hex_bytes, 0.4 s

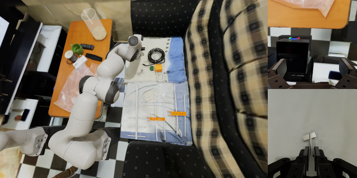R -53 927 663, 6 90 43, 99 1 -16, 8. L -912 621 215, 0 100 0, -1 0 -100, 85. Camera 1034, -10 95 28, 99 11 0

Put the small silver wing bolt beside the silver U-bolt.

7FE807806800800800FFB800800800800800800001
